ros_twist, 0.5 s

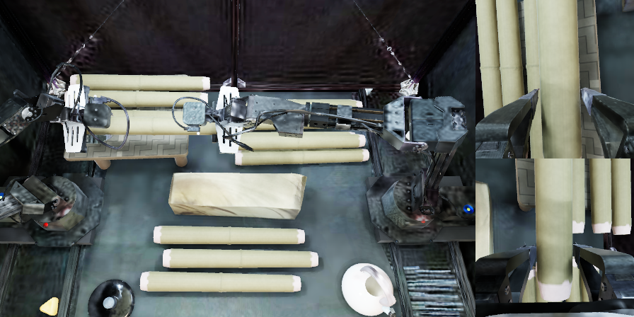R 159 56 205, 35 41 -84, 93 -3 37, 43. L 158 319 215, 34 -45 -83, -92 2 -38, 47. Camera -303 17 959, 44 -2 -90, -1 -100 2

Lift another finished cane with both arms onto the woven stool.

right_twist: {linear: {x: 0.011, y: 0.121, z: -0.089}, angular: {x: 0.00, y: 0.00, z: 0.01}}
right_gripper: {position: 0.029}
left_twist: {linear: {x: 0.004, y: 0.125, z: -0.088}, angular: {x: 0.01, y: -0.01, z: 0.02}}
left_gripper: {position: 0.029}
